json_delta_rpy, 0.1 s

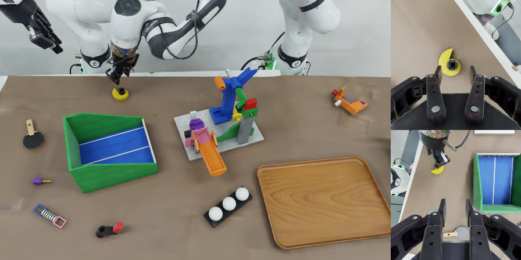R 350 -394 340, -10 32 -94, 95 30 0, 30. L 220 -275 86, -17 -23 -96, -79 61 -1, 48. Camera 1030 -45 896, -58 3 -82, 2 100 2

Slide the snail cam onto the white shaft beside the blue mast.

{"right": {"grip": 0.34}, "left": {"position": {"x": -0.1, "y": -0.4, "z": 0.5}, "grip": 0.55}}
